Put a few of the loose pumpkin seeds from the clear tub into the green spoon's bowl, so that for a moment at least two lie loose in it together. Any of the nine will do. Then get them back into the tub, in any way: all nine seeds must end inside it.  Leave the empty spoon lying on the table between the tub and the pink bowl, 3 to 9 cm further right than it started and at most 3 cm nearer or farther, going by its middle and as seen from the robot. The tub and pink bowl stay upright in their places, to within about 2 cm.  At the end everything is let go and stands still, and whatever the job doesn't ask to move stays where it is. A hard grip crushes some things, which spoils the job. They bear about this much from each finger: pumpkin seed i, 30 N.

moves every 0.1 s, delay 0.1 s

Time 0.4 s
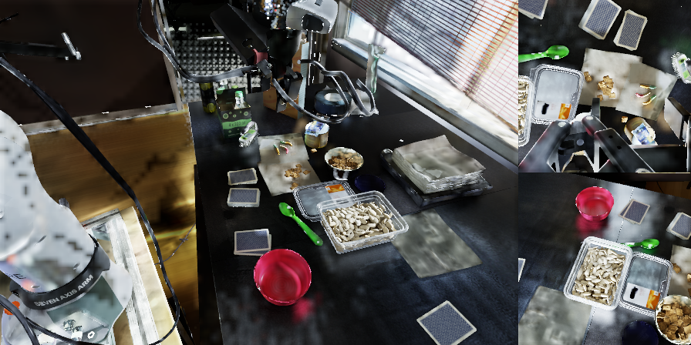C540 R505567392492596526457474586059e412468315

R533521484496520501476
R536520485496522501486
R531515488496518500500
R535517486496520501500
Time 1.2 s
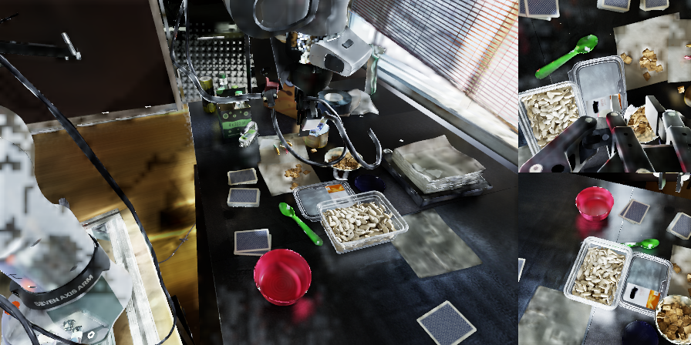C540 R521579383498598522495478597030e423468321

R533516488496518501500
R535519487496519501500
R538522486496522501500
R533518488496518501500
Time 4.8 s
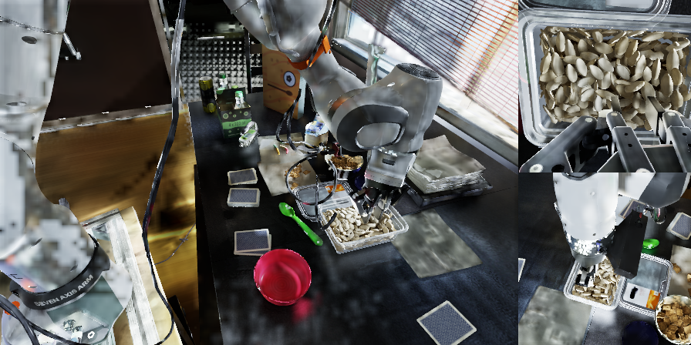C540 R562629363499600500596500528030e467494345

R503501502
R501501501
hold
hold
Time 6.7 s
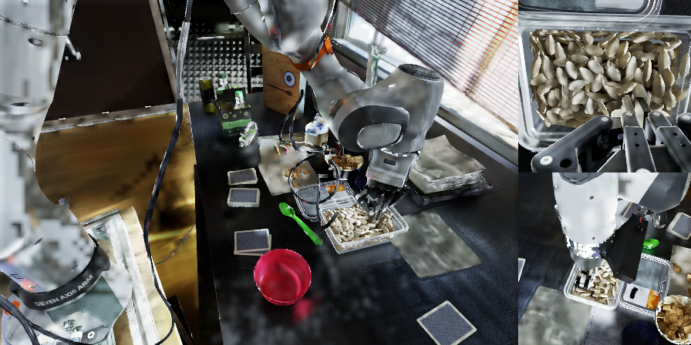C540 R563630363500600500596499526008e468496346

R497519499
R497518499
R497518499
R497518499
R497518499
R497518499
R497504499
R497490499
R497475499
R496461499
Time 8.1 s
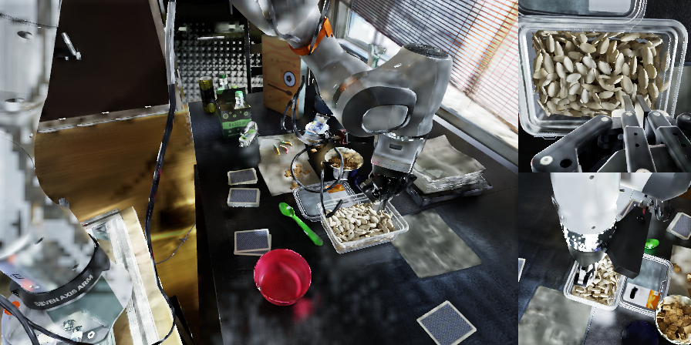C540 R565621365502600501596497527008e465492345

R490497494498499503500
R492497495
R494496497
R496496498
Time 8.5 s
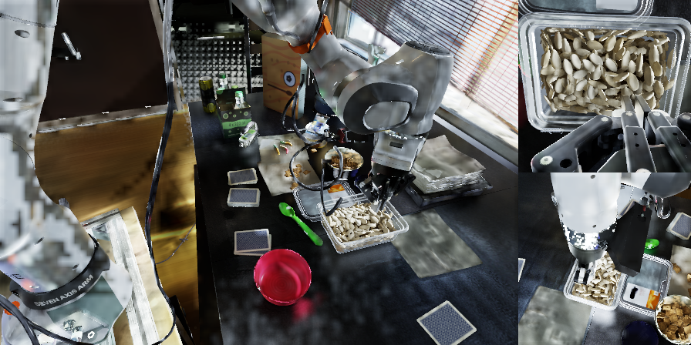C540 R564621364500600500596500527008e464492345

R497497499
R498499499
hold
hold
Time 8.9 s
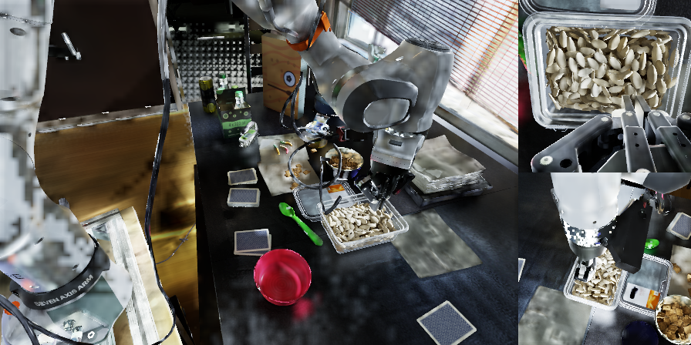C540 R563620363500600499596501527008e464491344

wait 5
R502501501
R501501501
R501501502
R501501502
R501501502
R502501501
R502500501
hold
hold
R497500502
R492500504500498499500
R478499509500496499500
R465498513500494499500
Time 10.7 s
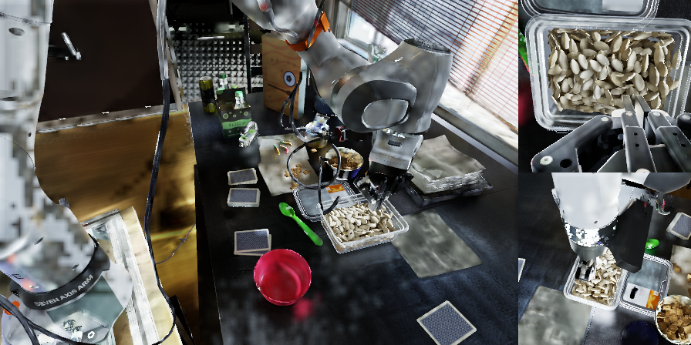C540 R562620364499600500596501528008e463490344

R467497510500495500500
R461494511500494499500
R457493511500493499500
R452494512500492499500
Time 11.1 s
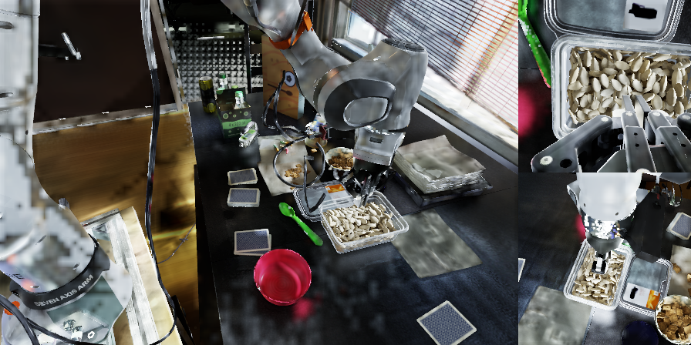C540 R554620368499600500594501533008e459487344

R447495514500492499500
R445495515501492499500
R445495514501492499500
R446499513500492499500
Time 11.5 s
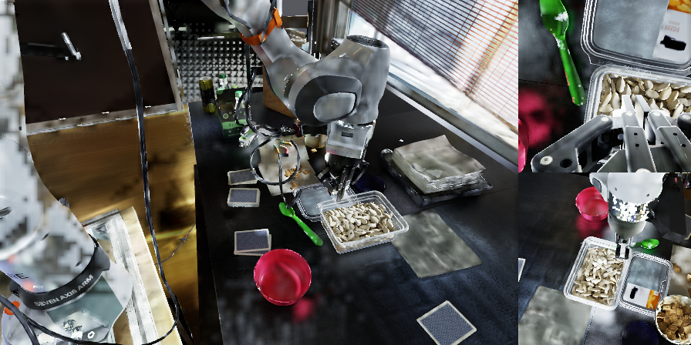C540 R540620373499600500591501541008e453483343

R447502513500492499500
R448506513500493499500
R454516511501493499500
R461524508501493499500
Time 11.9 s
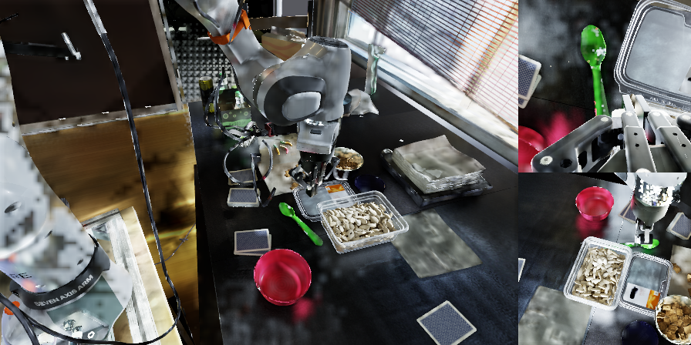C540 R526622378499600499587501550008e447479342

R468527505500493499500
R478523502500495499500
R486523502500495499500
R492522501500496499500
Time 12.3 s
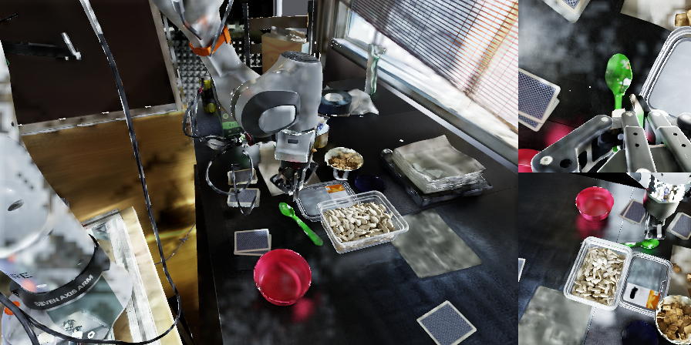C540 R517628380499600500584501555008e446479344

R495522501500497499500
R496520500
R497518500501498500500
R497515500
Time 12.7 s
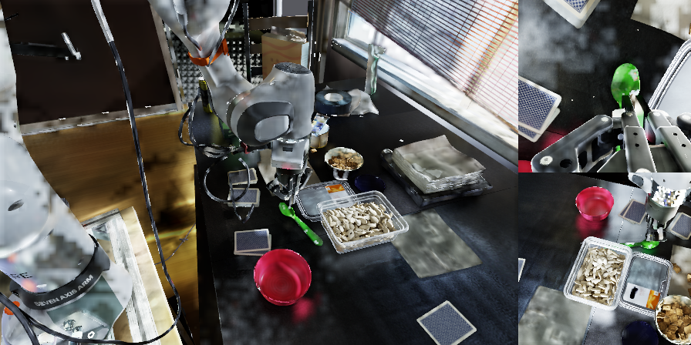C540 R515633381500600499582501557008e448481346

R499514500
R500513499
R501514498
R502512498
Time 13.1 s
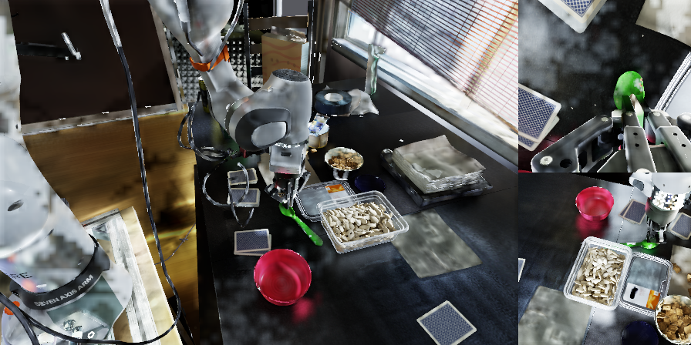C540 R514636382500600500582501558008e449482348

R502510498
R503507498
R503505499
R503504499
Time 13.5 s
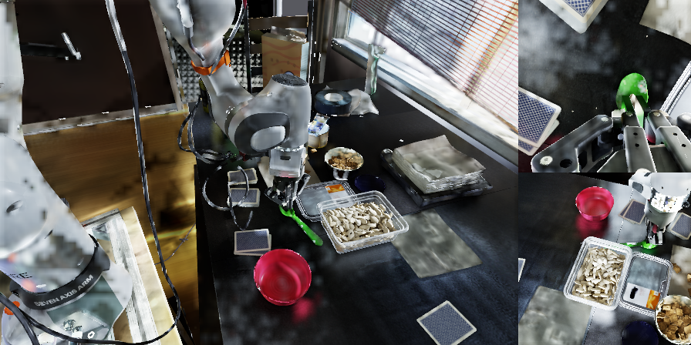C540 R513638381500600499582501558008e450483349

R503504499
R503503499
R502503499
R502502500
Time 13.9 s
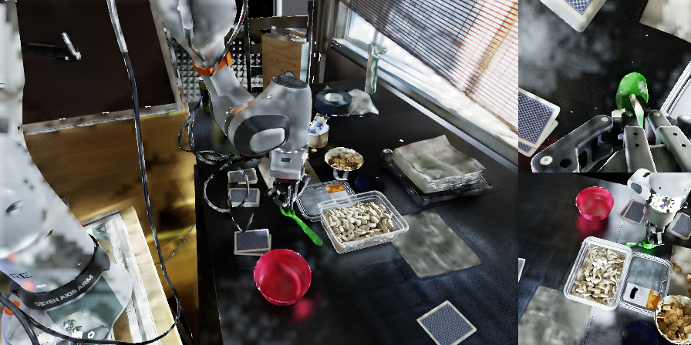C540 R514639381500600500582500558008e451484349

hold
hold
hold
hold
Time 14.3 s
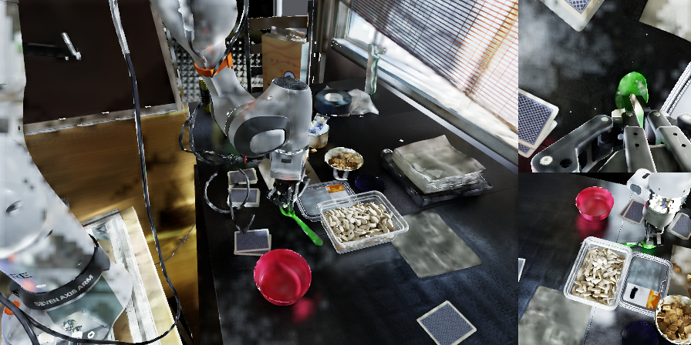C540 R514639381500600500582500558008e451484349

hold
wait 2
R499499499499500500509
R500499499499500500509
R500499499499500500507
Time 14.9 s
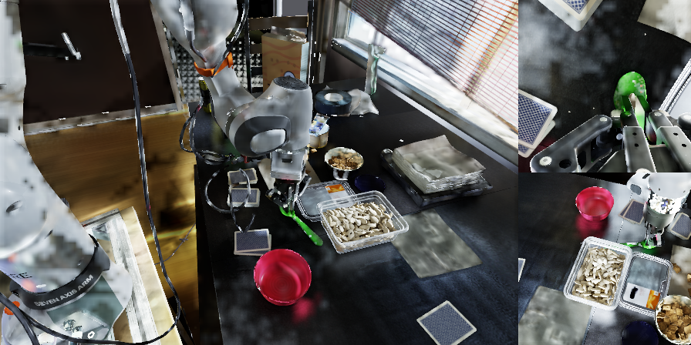C540 R514639381500600500582500558013e451484349

hold
hold
hold
hold
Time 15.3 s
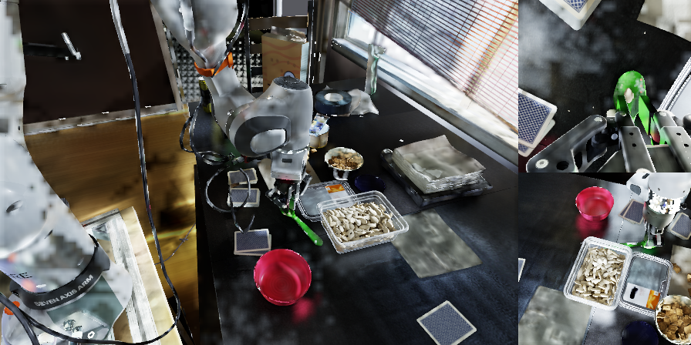C540 R515639381500600500582500558017e451484349

hold
hold
hold
R499494499
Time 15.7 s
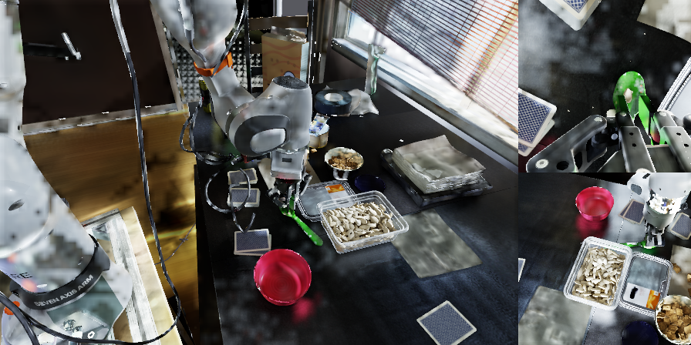C540 R515639381500600500581500558017e451484350

R499489499
R503472499500498501513
R506456499501496501513
R520443495501491500509
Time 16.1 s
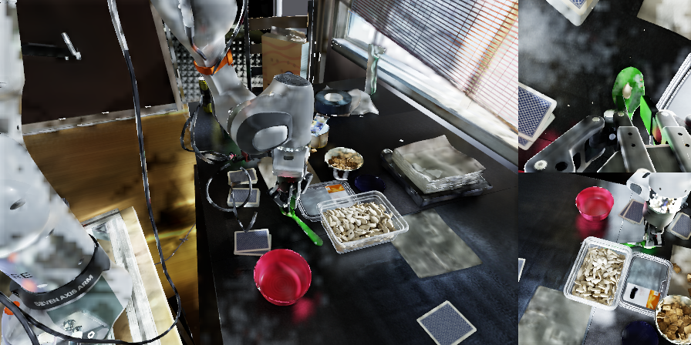C540 R516637381500600499580501559025e450483349

R531436490501487500500
R538449486501485500500
R542466484501486501500
R544482484501486501500
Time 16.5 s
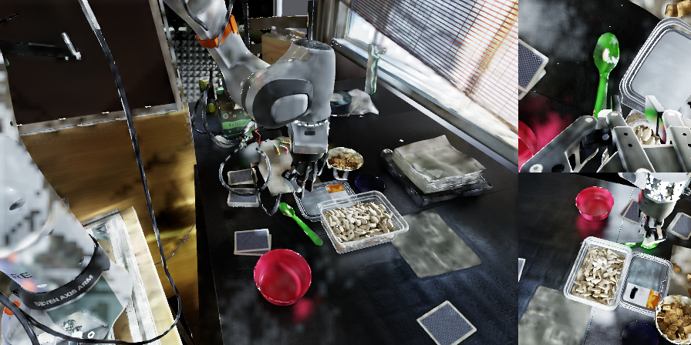C540 R525621379501600499574500568030e446478342

R533493488501489501500
R535501490500490501500
R538505491501489501500
R544506491501488502500
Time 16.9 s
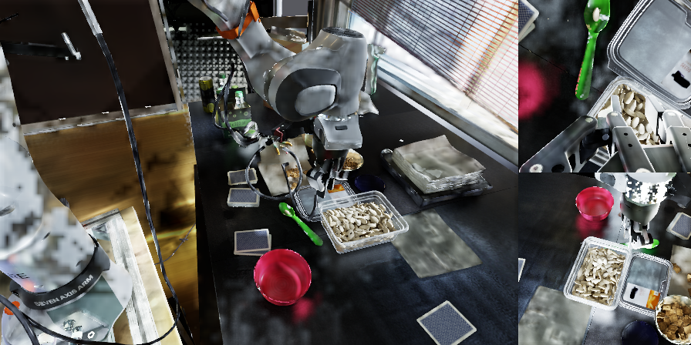C540 R536617374501600499566500575030e448479340

R536506494501491502500
R538509495502491502500
R536511498502491502500
R536512499503491502500
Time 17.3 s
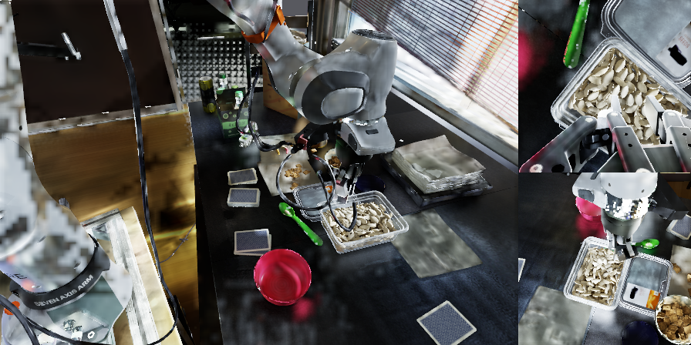C540 R547617369501600497559501581030e454483342

R528511501503493502500
R521515503503495502500
R514518504503496502500
R510519506504497502500
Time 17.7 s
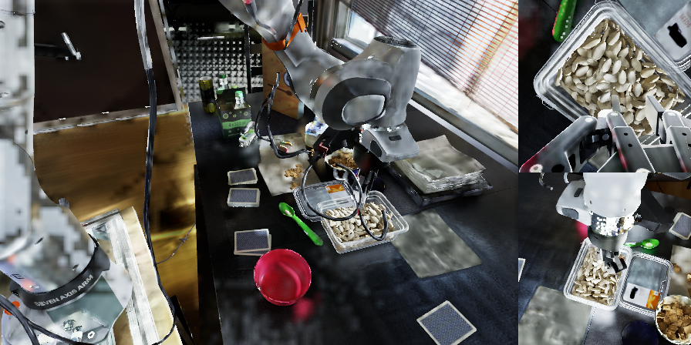C540 R555620367501600497555502584030e460487343

R508518506504497502500
R508516505504497501500
R507511505504498501500
R506510506504499500500
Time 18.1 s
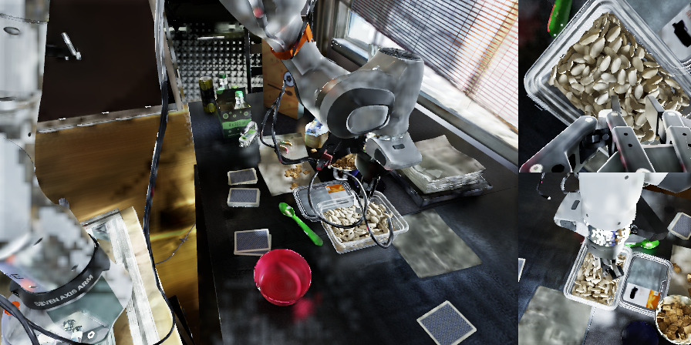C540 R557625367500600496553503585030e463490344

R505510507504499500500
R504512507504499500500
R504513507504499500500
R504510506505499499500
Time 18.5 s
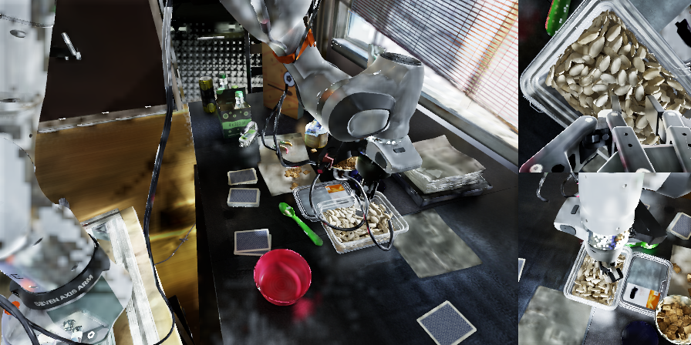C540 R557627367499600496552504585030e464492345

R505508506505499499500
R505505506505499499500
R505504506505499499500
R505503507505499499500
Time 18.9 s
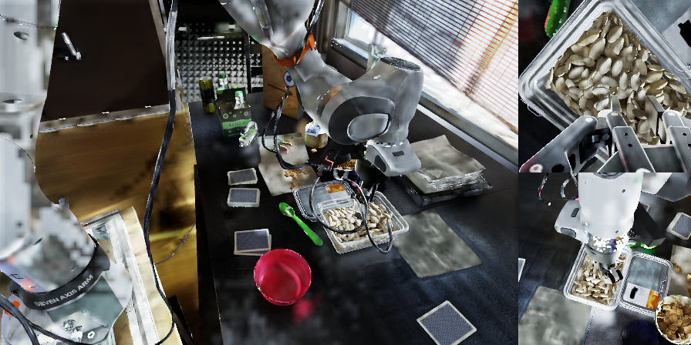C540 R557628367499600496552504585030e465492345

R505503507504499499500
R504503505503499499500
R503503503
R502502502
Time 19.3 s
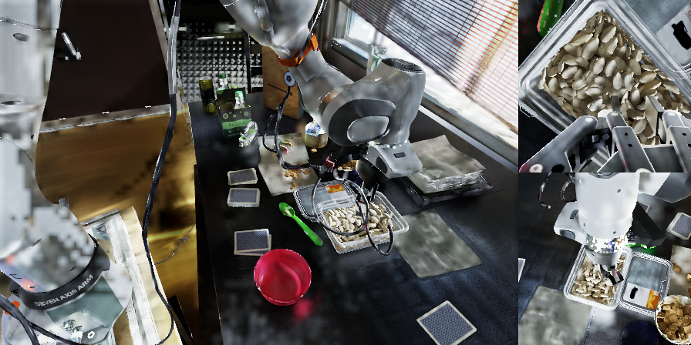C540 R558629368499600499552501586030e466493344

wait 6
R499503499
R499507499
R499510499
R499514499
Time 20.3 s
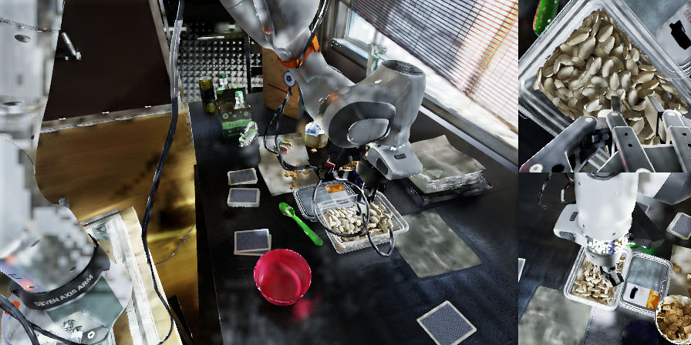C540 R558629369500600500551500586030e466493344

R499517499
R499520499
R499520499500501500478
R499519499500500500478
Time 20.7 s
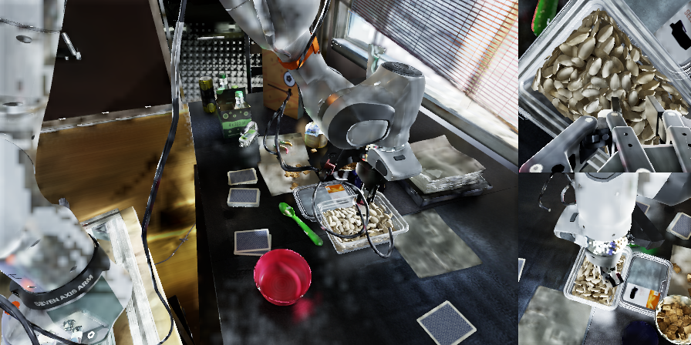C540 R559630369500600500551500586028e467494344

R498519499500500500481
R497521498499500501491
R495521498
R495519498
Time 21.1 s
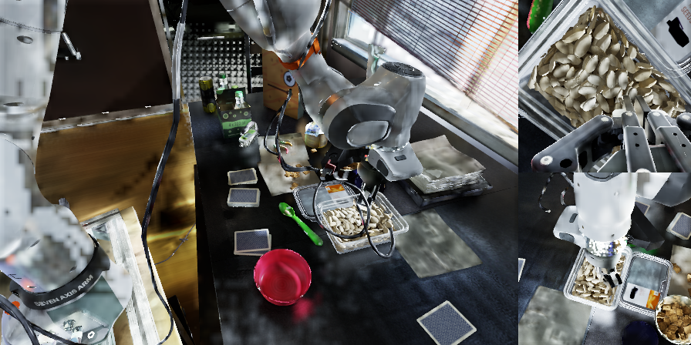C540 R559630369501600501552499586008e467494344

R495518498
R495518498
R495518498
R495518498
R495518498
R495504498
R495490498
R495475498
R494461497
R493464497
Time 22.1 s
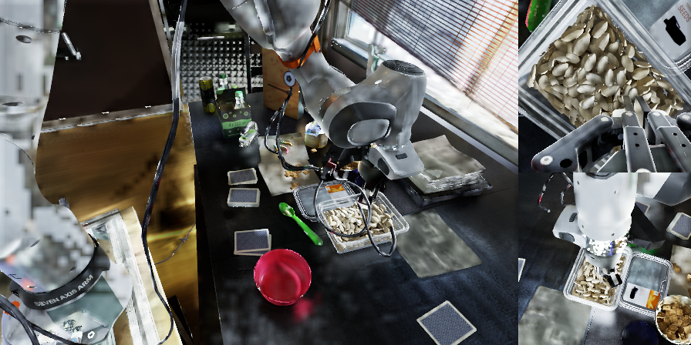C540 R560628370501600501552498586008e466493344

R492471495
R490482493498500502500
R489491492497500502500
R489495492497500502500
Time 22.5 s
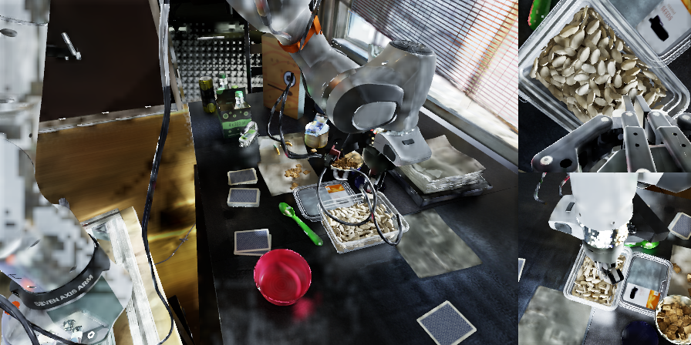C540 R561621371502600503552497586008e464490343

R489496492497500502500
R490495493497500502500
R491495495
R494496498
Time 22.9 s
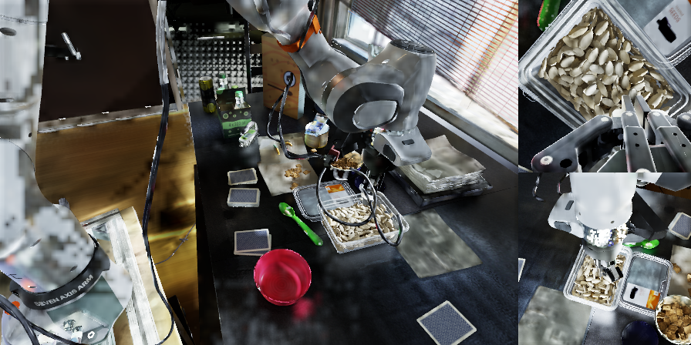C540 R559621369500600501551500586008e463490343

R496497500
hold
hold
hold
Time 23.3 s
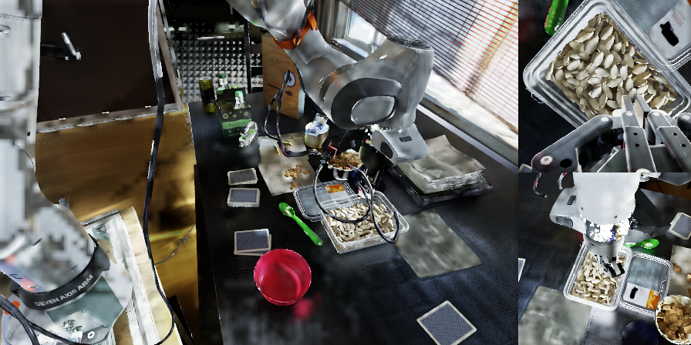C540 R558620369500600500551500586008e462489342

R502501500
R502501500
R502501500
R502501500
R502501500
R502501500
R502501500
R502501500
R502501500
R502501500
R502501500
R502501500
R497501502500501500500
R491501503500502500500
R477500506500506500500
R462499510500508500500
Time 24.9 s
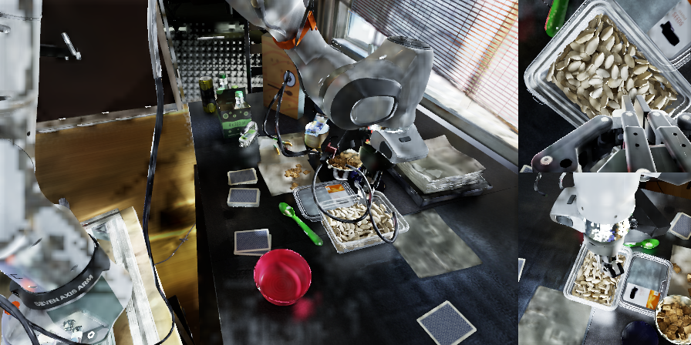C540 R557620369499600500553501585008e461488343

R463497509500507499500
R458493509501508498500
R455491508501510498500
R450491508501511498500
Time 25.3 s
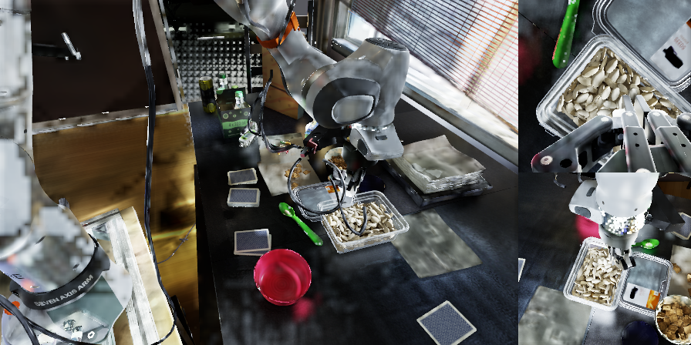C540 R548621372498600499559502580008e458486343

R460492505501508497500
R458495506501509497500
R456499506501510497500
R451502507501512498500
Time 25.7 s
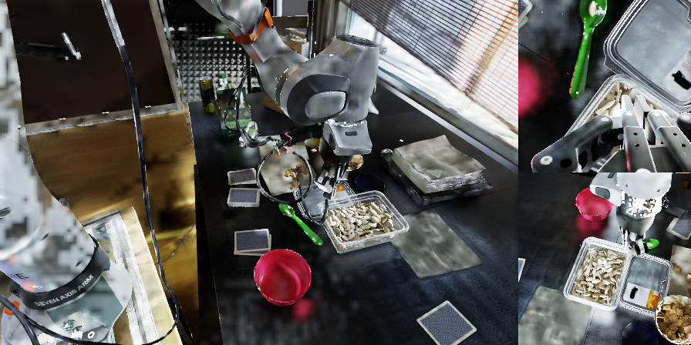C540 R537620375498600499567502574008e451481343

R461500505501509498500
R465509505502509498500
R470518504502509497500
R471525503502510497500
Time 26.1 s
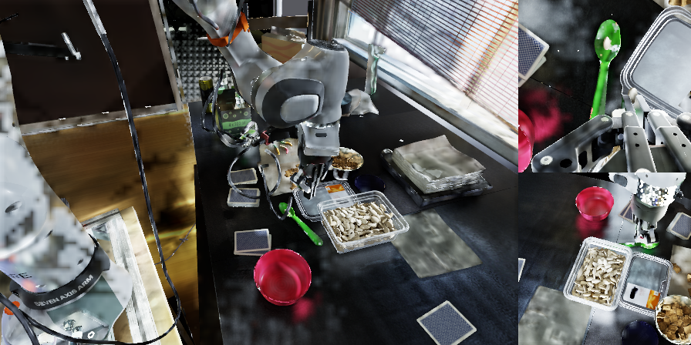C540 R526623377498600498574503568008e447479343

R476522504502508498500
R483522505502507498500
R490521505502506499500
R493521505502505499500
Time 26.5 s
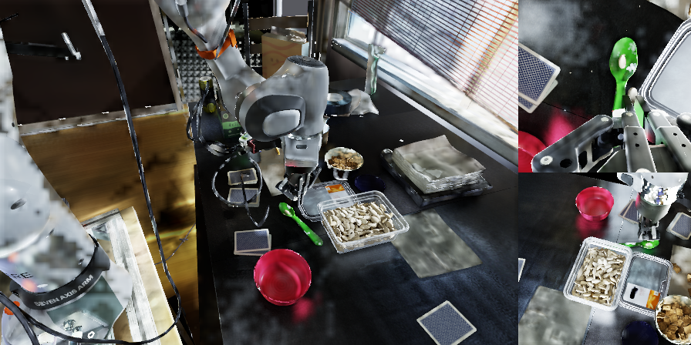C540 R519629377499600498578502562008e447480345

R494520506502504499500
R495518506502504498500
R496515506502504498500
R497513505502503498500
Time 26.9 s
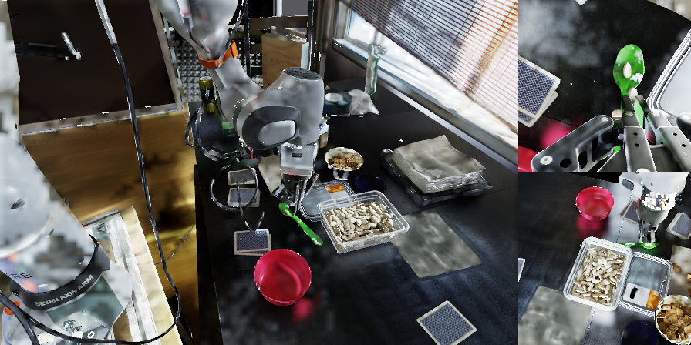C540 R518635377499600498580502560008e449482347

R497512505502502499500
R498511505502502499500
R498510505503501499500
R500508505503501499500
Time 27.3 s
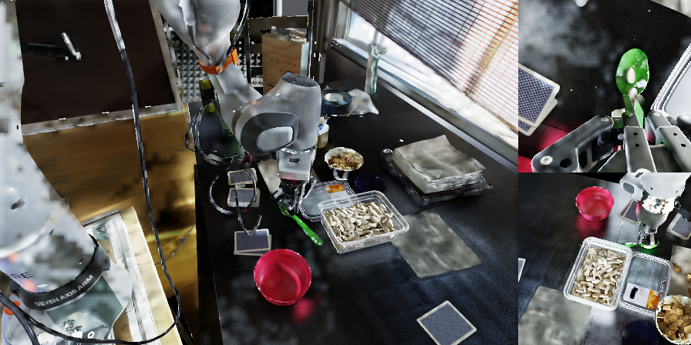C540 R517638377499600498581503559008e450484349

R500505505503501499500
R501503504
R502502504
R502501504
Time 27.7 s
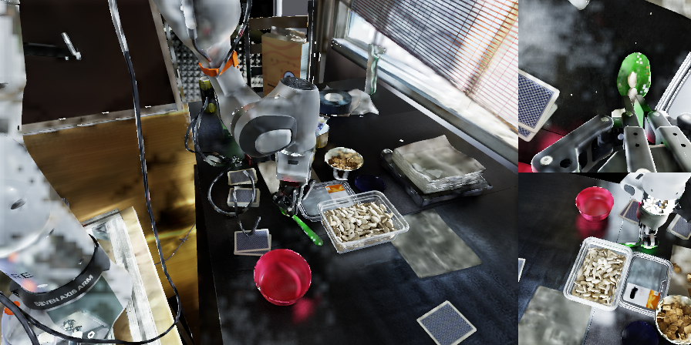C540 R516639377498600498581503558008e451484350

R502502504
R501502502
hold
hold
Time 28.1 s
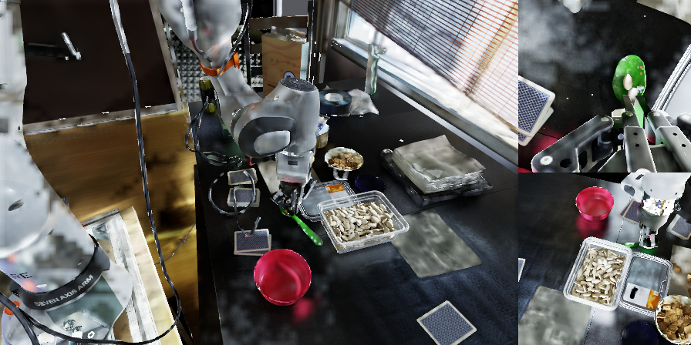C540 R517639378499600500582501558008e452484350

hold
hold
hold
hold
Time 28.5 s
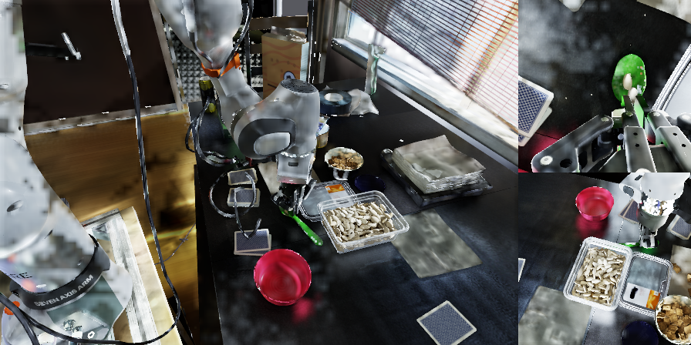C540 R517640378499600500581500558008e452485350

R499499500500500500509
R499499500500500500509
R499499500500500500507
hold
hold
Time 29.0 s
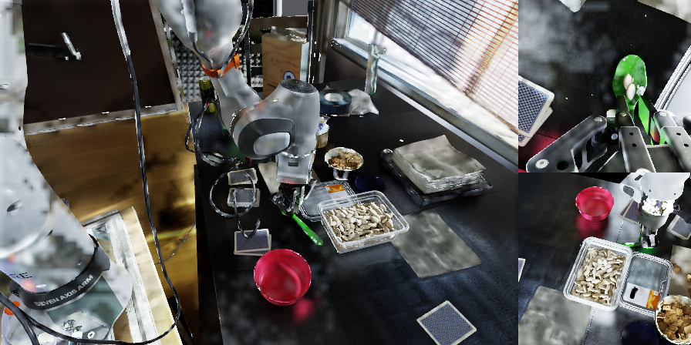C540 R517640378499600500581500558017e452485350

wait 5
R502498497501500498500
R504497493502500497500
R505500489503500496506
R506502486503500495506
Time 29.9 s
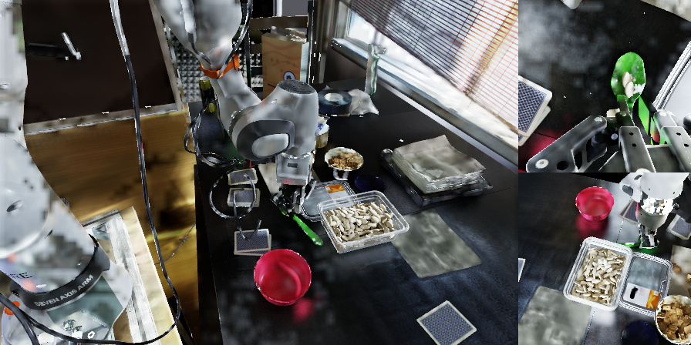C540 R518640377502600501581498558018e452485349

R506503486503500496505
R505504488503500497500
R503503493502500498500
R502505496
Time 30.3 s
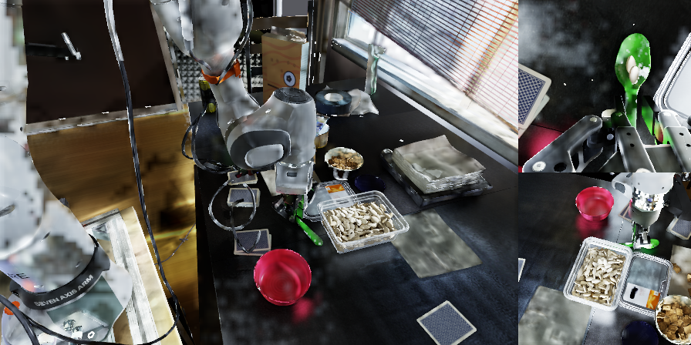C540 R520641374506600504581493558023e453485348

R501507499
R501510501
R502511500
R502510500
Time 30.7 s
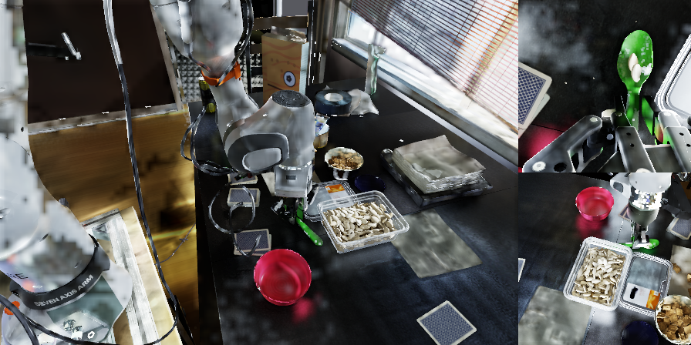C540 R519641373507600505581491558024e454485347

R503508499
R503506500
R504505500
R504505500
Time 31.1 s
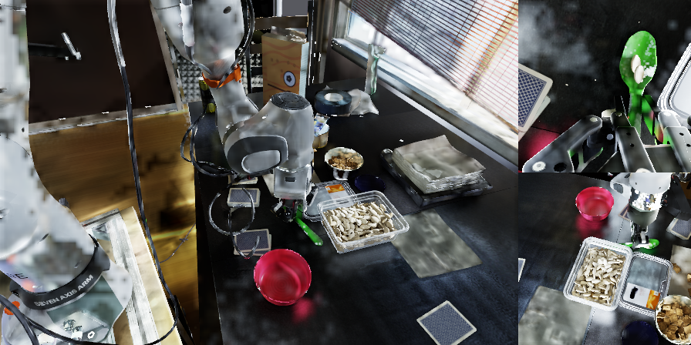C540 R519642373507600505581492558024e455486347

R504505500
R504504501
R504503502
R503502502
